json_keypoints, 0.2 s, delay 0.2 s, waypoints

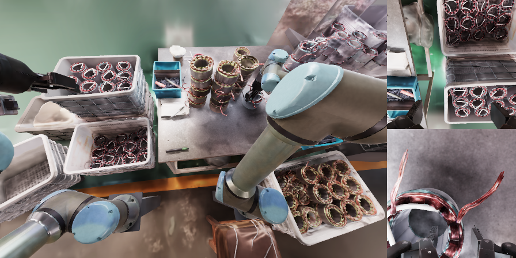R 600 -447 815, 0 0 -100, -49 87 0, 48. L 381 374 1167, 48 2 -87, -3 100 0, 88. Camera 73 7 1496, 42 -8 -90, -7 -100 5
{"right": {"points": [599.7, -446.6, 934.6, 616.3, -476.3, 814.7, 583.2, -417.3, 814.5]}, "left": {"points": [323.4, 372.0, 1271.5, 379.9, 427.7, 1166.7, 383.1, 320.1, 1166.4]}}

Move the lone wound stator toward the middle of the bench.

{"right": {"points": [599.9, -446.7, 915.7, 616.6, -476.7, 795.7, 583.1, -417.1, 795.7]}}
